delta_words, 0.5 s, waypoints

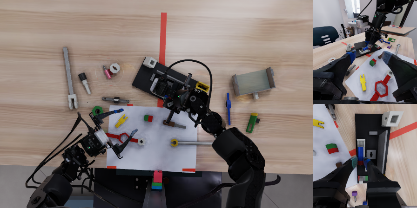R 38 1158 108, -37 91 18, 43 0 90, 15. L -84 1099 26, 82 1 57, 57 2 -82, 68. Camera 1209, 0 100 7, 100 0 0

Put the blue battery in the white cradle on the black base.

R left 6 down 6 away 4 cw 1 tipright 1 close 15 L down 1 tipaway 0 open 2
